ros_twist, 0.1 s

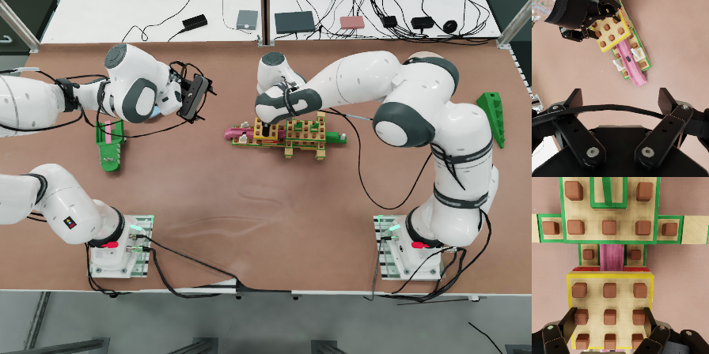R 418 -5 83, -1 6 -100, -100 7 1, 77. L 366 183 282, 24 -44 -86, -76 46 -45, 88. Camera -268 -27 1087, 42 2 -91, 0 -100 -2

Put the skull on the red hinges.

right_twist: {linear: {x: -0.002, y: -0.004, z: -0.002}, angular: {x: 0.00, y: 0.00, z: 0.00}}
right_gripper: {position: 0.089}
left_twist: {linear: {x: 0.000, y: 0.000, z: 0.000}, angular: {x: 0.00, y: 0.00, z: 0.00}}
left_gripper: {position: 0.088}
